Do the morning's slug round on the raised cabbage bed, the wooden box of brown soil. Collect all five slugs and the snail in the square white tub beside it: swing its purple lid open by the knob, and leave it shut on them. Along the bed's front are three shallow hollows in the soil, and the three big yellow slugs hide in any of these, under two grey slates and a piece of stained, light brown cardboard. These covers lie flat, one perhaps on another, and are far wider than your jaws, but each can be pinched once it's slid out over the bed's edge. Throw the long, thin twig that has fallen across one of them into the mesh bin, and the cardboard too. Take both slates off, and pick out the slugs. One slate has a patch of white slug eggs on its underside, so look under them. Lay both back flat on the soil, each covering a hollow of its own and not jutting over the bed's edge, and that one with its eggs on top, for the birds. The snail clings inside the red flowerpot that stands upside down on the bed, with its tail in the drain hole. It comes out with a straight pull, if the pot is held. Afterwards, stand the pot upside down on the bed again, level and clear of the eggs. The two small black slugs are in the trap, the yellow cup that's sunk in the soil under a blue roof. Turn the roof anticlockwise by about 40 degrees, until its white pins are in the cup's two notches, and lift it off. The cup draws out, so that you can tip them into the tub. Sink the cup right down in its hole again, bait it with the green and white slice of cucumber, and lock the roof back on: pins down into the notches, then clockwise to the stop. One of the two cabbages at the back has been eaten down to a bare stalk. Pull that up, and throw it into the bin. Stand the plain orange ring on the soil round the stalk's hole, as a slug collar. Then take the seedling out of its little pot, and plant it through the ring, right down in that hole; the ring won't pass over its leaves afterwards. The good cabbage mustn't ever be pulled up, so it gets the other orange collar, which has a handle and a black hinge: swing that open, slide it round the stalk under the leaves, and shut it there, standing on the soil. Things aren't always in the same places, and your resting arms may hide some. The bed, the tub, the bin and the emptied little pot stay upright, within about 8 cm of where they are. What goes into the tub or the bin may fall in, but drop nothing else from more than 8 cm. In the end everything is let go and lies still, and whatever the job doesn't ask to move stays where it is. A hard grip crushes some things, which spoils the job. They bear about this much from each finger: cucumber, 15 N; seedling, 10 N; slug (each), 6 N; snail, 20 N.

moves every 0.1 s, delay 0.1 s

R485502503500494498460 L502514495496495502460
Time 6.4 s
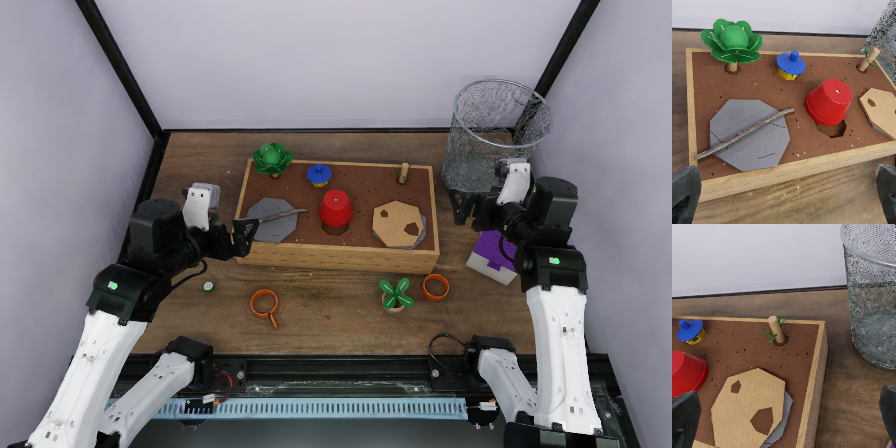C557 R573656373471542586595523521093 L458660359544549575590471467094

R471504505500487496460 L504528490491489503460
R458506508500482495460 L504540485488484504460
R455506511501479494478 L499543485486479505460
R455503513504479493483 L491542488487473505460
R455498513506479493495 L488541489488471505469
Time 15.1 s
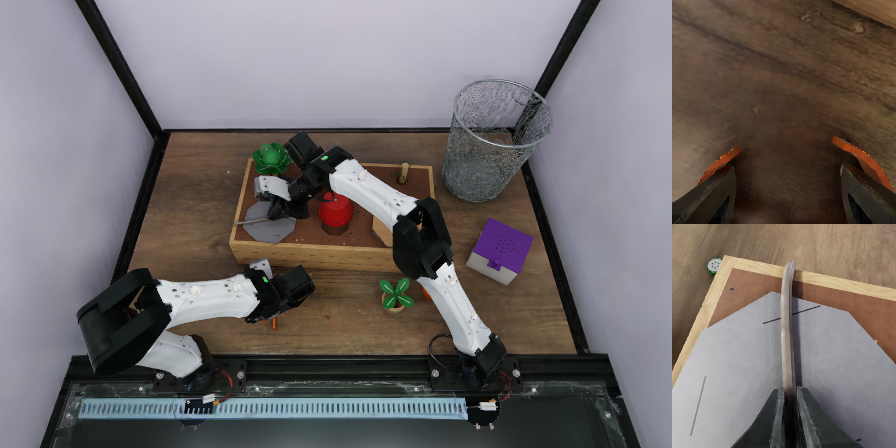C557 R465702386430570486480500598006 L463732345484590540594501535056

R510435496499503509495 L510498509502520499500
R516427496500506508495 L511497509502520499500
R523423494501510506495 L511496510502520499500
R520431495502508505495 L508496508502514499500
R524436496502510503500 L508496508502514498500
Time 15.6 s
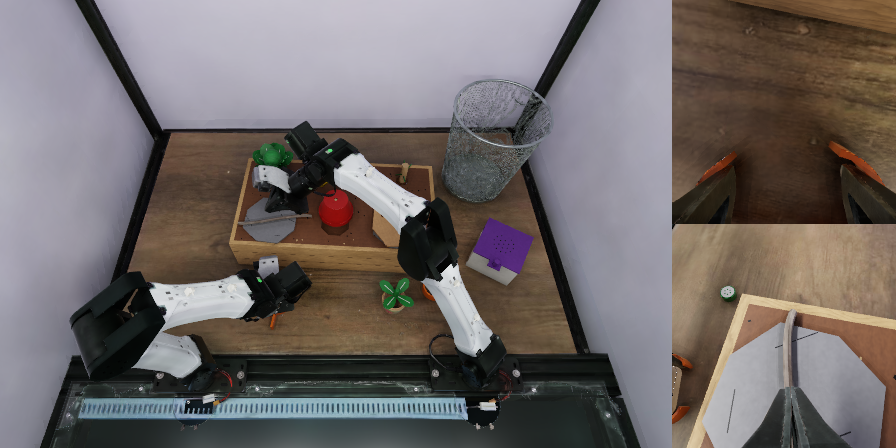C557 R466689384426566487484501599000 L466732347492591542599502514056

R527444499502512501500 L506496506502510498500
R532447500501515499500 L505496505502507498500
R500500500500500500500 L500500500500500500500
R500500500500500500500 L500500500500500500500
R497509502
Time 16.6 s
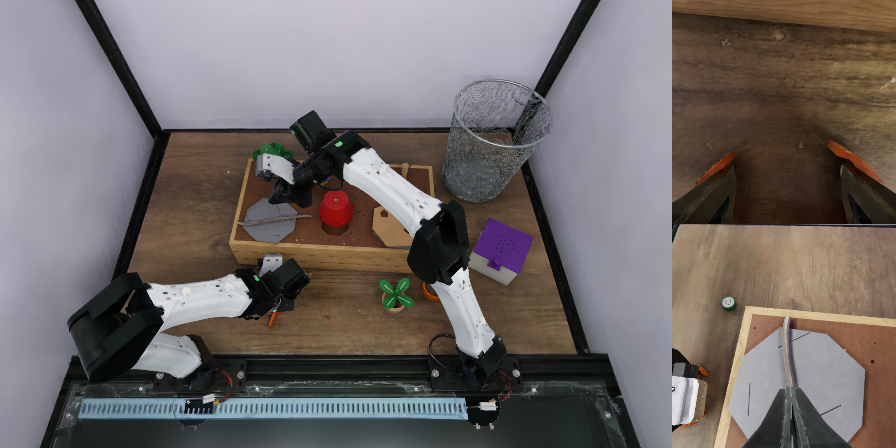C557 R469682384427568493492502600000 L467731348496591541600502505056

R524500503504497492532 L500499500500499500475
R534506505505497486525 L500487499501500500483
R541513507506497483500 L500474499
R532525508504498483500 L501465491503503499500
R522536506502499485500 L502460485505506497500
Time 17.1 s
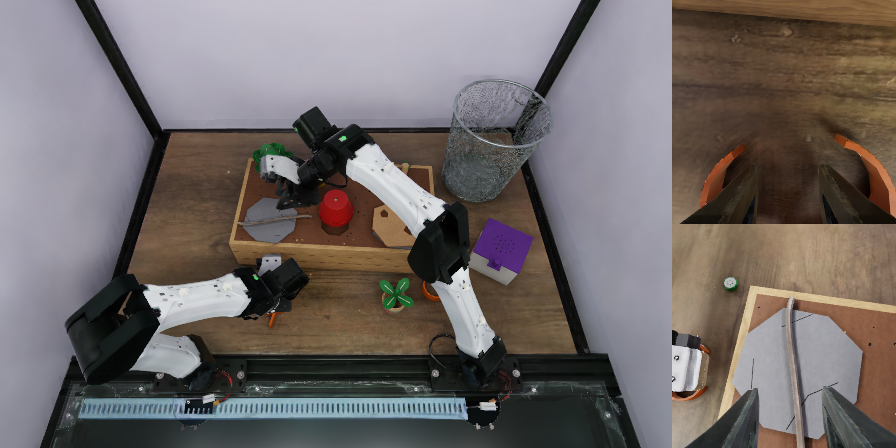C557 R474682383433574493488498599032 L466729347495591540600503505032

R513529504501499489500 L499465474505509498500
R509520503501499493500 L495470470505509500500
R507512502501499495500 L493480468506508502500
R506508501500499497500 L492487468507508503500
R506508500500499497500 L491499471507506502500
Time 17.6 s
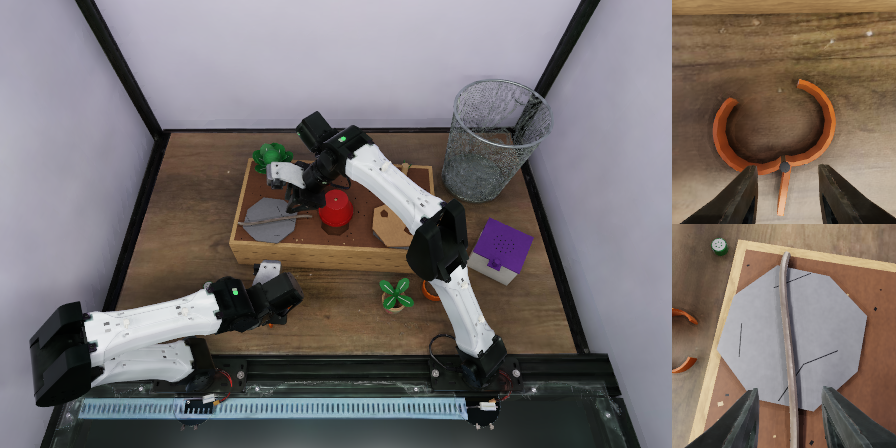C557 R478688385439579495488498599032 L469717336507589545599497490032

R506508500499500497500 L488507477507504502500
R506507500499500497500 L486512483507501503500
R504505500 L489509491506499502500
R503503501 L493508498506498501500
R502502501 L495509504506498500500
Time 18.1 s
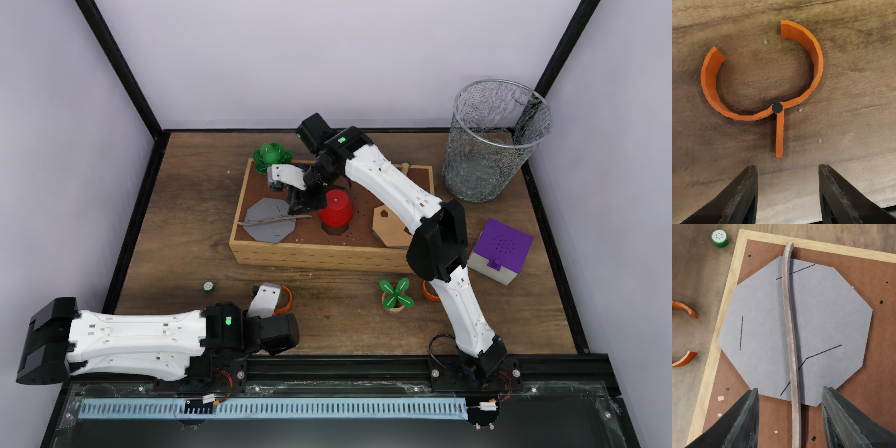C557 R479689385441581494487498599032 L468719326511588547598499480032

R501501501 L496510505506499500500
L500509505505500499500
L502508505505500498500
L503508505505500498500
L503508505505501498500
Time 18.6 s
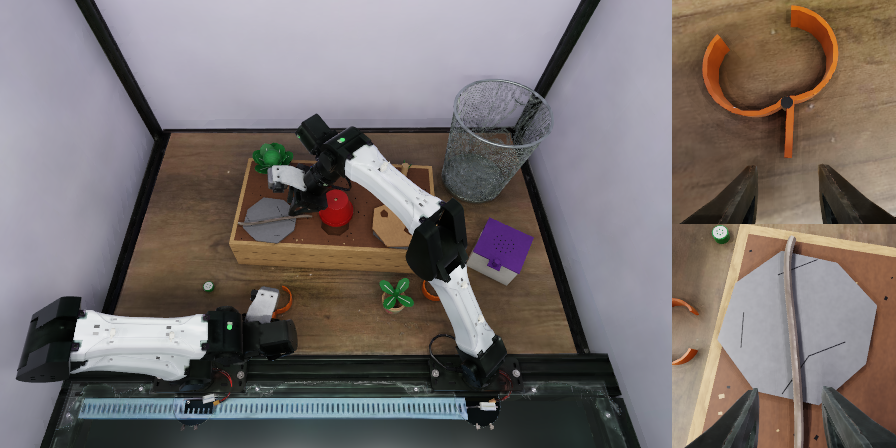C557 R479690385442581494487499599032 L467723326510587548598500480032

L503505505505501498500
L502502505505500499500
L502500505505500499500
L501499505505500500500
L501499505504500499500
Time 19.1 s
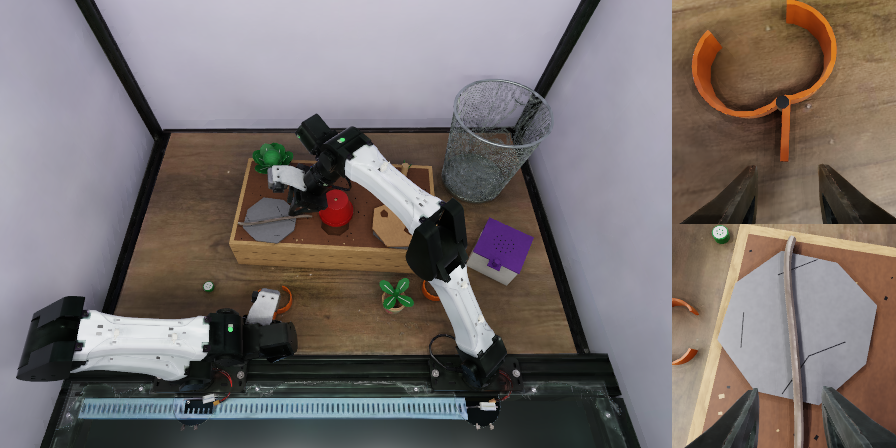C557 R479690385442581494487499599032 L467725326511586549598499480032

L500499505504500499500
L500500504504500500500
L499500502
hold
hold
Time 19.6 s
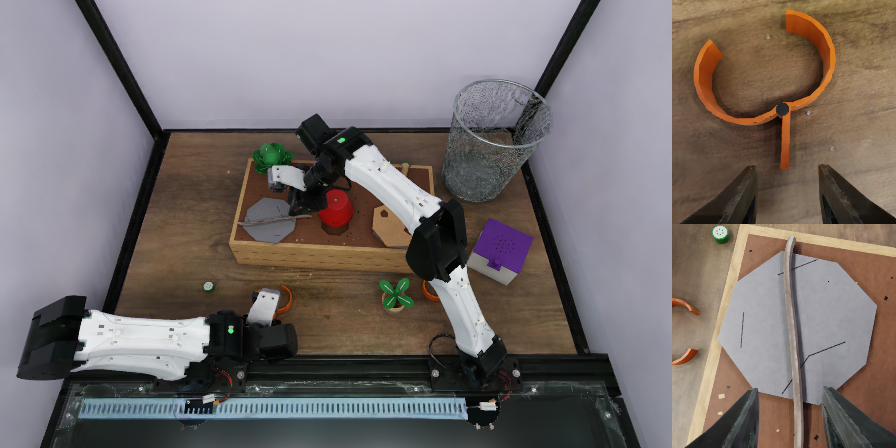C557 R479690385442581494487499599032 L467724327512585552598499479031

hold
hold
hold
R491508502501502501500 L500507503
R482517503501504501500 L499513507
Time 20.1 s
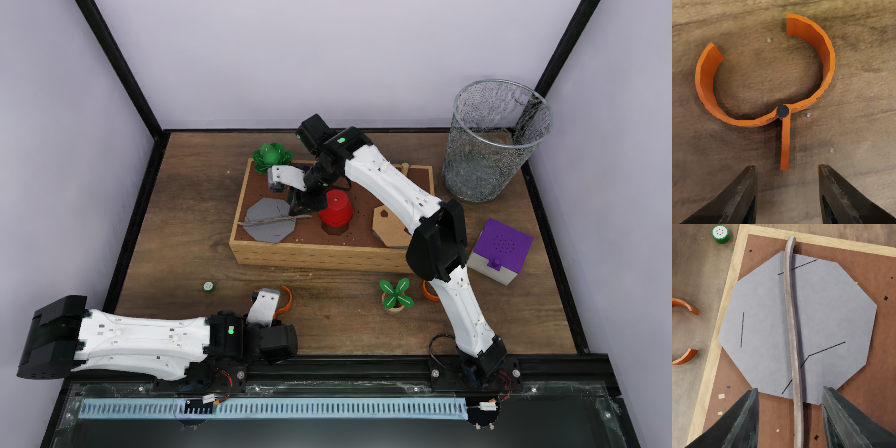C557 R479690385442581494487499599032 L468724327512584553598499480031

R477522504501506502500 L500516508
R474524502501506502500 L502514508
R478522500500504501500 L506509506
R485518501500503500500 L507507505499503498500
R491516502 L506505502499503499500
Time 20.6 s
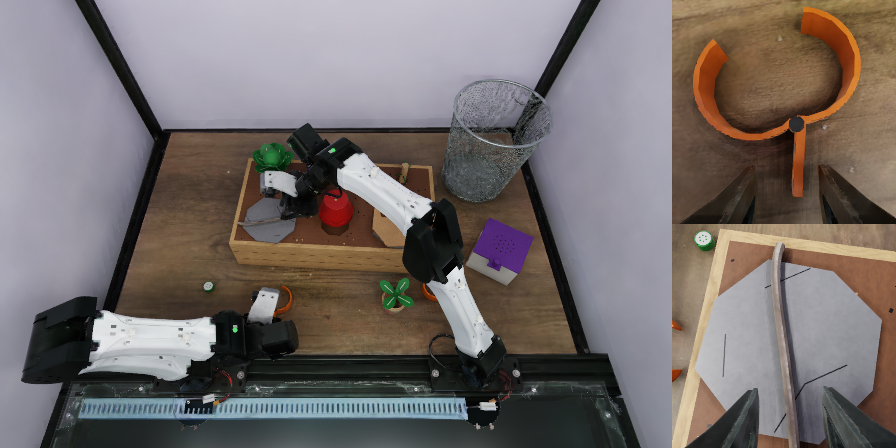C557 R473696385441580497491497600032 L466729330509584554598501482031

R495516501499502499500 L505504500498503499500
R496517499498502498500 L504502498498503500500
R497518498497501498500 L503502498498503500500
R497517498498501498500 L502502498498503500500
R497513497 L502502498498503500500
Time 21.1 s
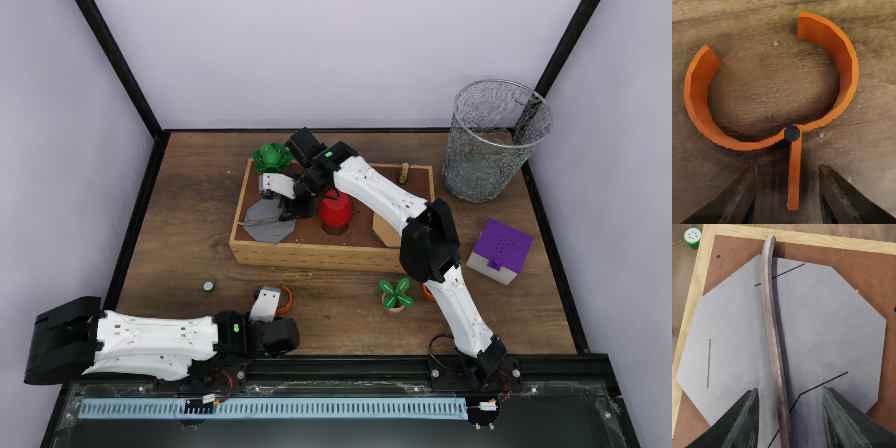C557 R472699387441581497493498600032 L467730331510583554598500482031

R497509497 L501502498498502500469
R497507497 L501502498498501500469
R497506497 L501501498498501500484
R498506497
R498505497
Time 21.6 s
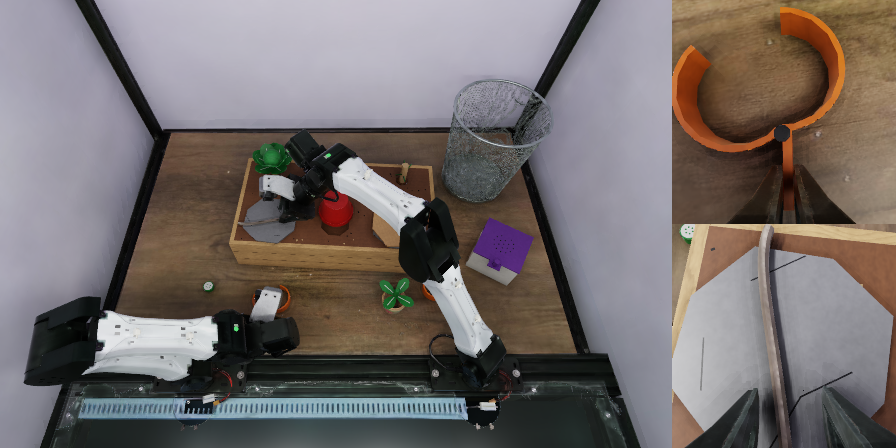C557 R472701387442581497493499600032 L468730331511584553598500480005

R498503497
R498501498500500500468
R499501498499500499468
R501501499499500499483
R502501500499500499495
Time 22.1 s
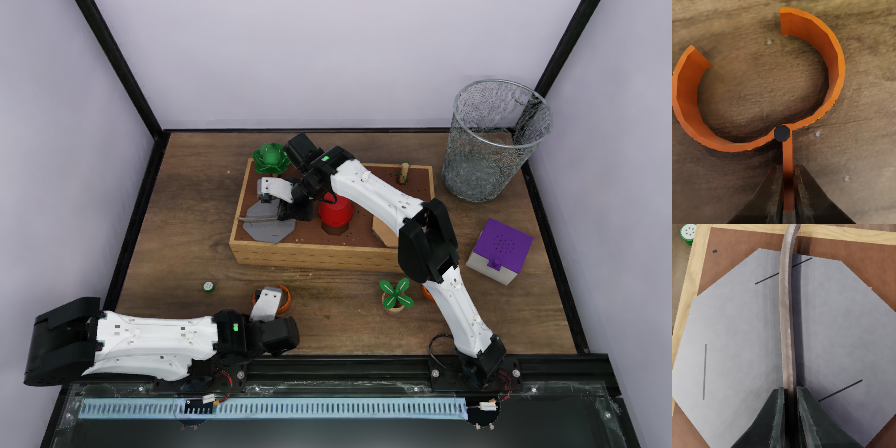C557 R471702386442581497493499600006 L468730331511584553598500480005

R502501500499500499495
R502500500499500499495
hold
hold
hold
hold
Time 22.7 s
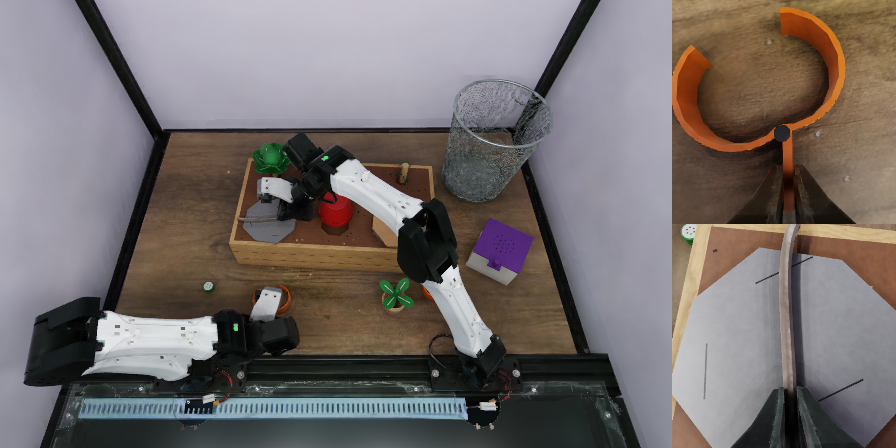C557 R471702386442581497493500600006 L468730331511584553598500480005

R502486500500500503495 L499486500
R502471500500500506495 L499472500
R503458499500500509495 L498459503502502499496
R503444497500500512495 L499450510505503498496
R507437492502503514495 L497450518509506498496
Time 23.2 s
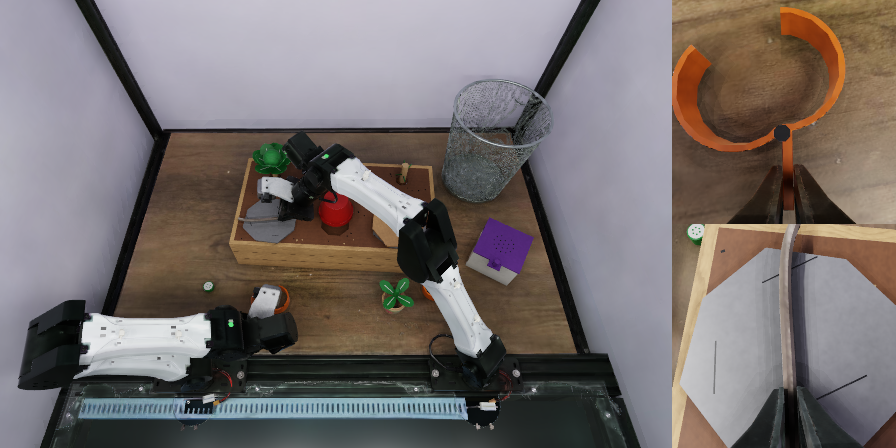C557 R472701385442582495493501600006 L468724330513586550598498479005

R513430487503506516495 L493452523511509500496
R518426482505508518495 L493454525513512500496
R518425482507510520495 L495452526514515499496
R516430485508511520495 L498451528515516499496
R516438488507512519495 L500450529515517499496
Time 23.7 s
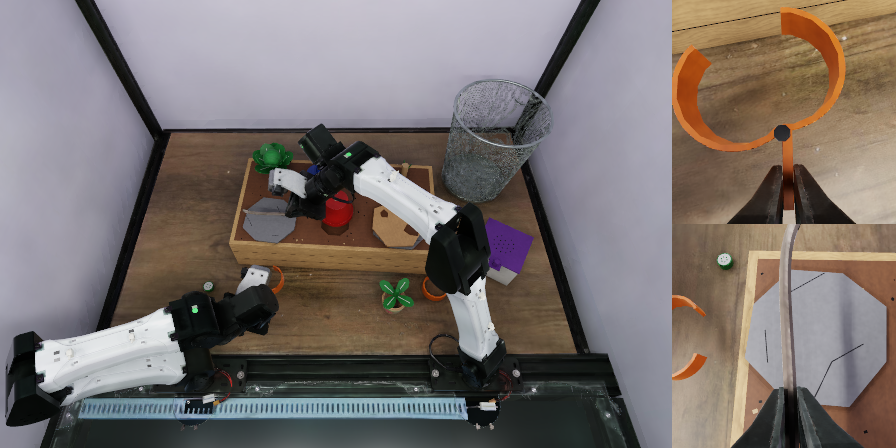C557 R479686378435576500502501600006 L464710336520582554596496472005

R518443491507513518495 L501451531515518498496
R521446493507513517495 L502451532515520498496
R526446497507515516495 L503451536515521496496
R530446501508516516495 L505448539517523494496
R534450507508516514495 L506453544517525494496
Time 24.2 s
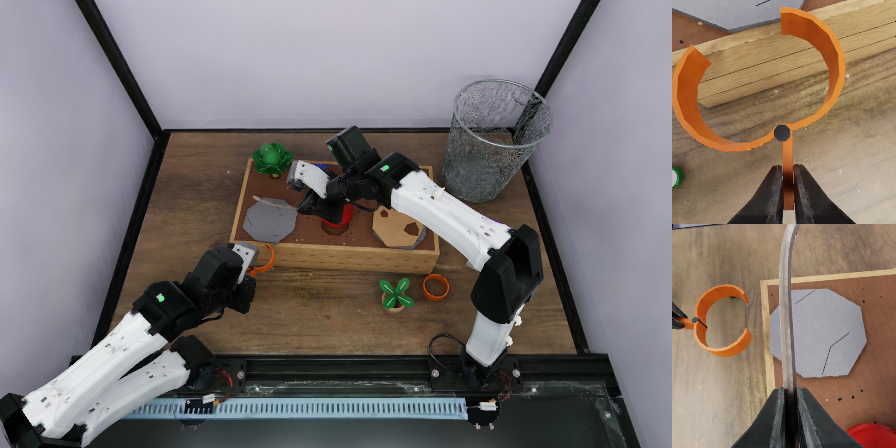C557 R488671372427567512516500599006 L458699346527578556592497460005

R537455511508516513495 L506458547517526495496
R538461516508516511495 L506466549516527496496
R539467518507515510495 L505470550516527497496
R539471521507514509495 L503472552516526498496
R539472523507514508495 L501473553516525499496
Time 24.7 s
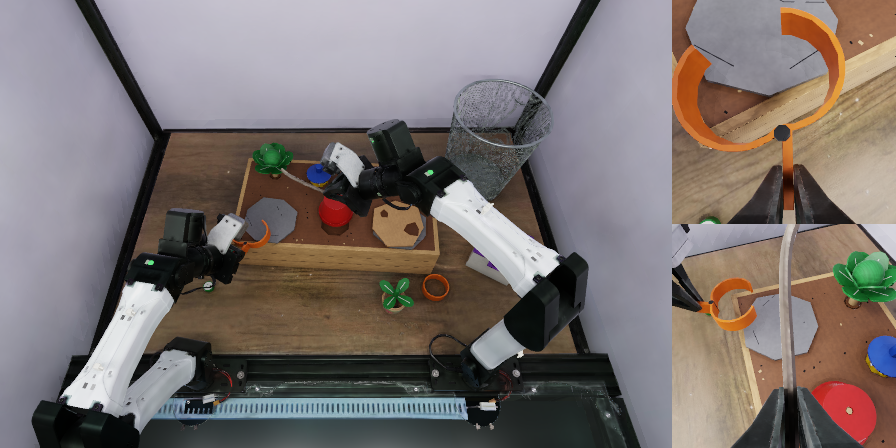C557 R502661376425560529535498594006 L453695359539577550583493445005

R539475524507513507495 L499474554514524501496
R538475523507512507495 L496476553513523503496
R538477522507511506495 L494478552510522505496
R538477521507510506495 L492483548507521507496
R537477520507510506495 L491488545503519509496
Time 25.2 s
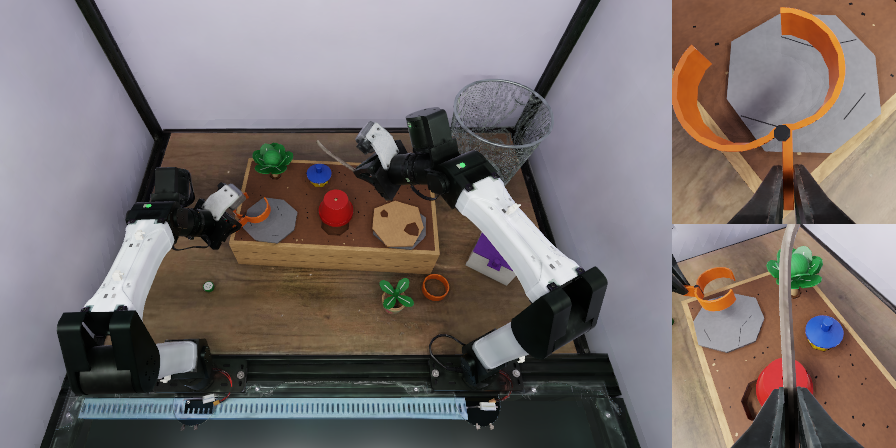C557 R518657386430557544551497586006 L449694377547578541570495429005

R536476519507509506495 L490491542501519510496
R536475518508509506495 L494497540500516509496
R536473518508509506495 L497504538500513508496
R536470518509509506495 L504514532501509507496
R535468518509509505495 L510518530503506505496
